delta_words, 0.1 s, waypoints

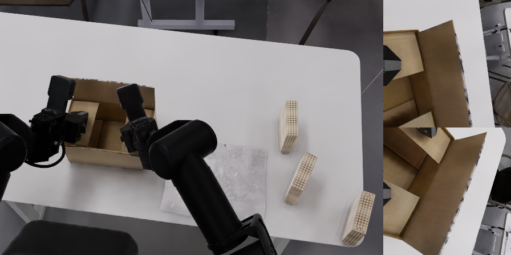R -143 1085 579, -27 74 61, 92 1 40, 0. L -269 1080 600, 24 74 63, 94 0 -35, 0. Camera 1201, 0 88 47, 100 0 0

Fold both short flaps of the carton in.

R right 3 down 5 away 1 tipright 1 L left 2 down 5 tipaway 1
